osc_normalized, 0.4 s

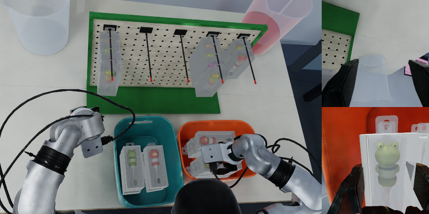R 207 -166 118, -5 20 -98, 100 5 -4, 49. L 308 229 214, 43 17 -89, -36 93 1, 60. Camera 8 211 978, 39 -24 -89, -7 -97 23

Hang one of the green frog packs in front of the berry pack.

[0.155, -0.011, 0.457, 0.232, -0.405, -0.037, 0.80, 0.000, 0.000, 0.000, 0.000, 0.000, 0.000, -0.45]
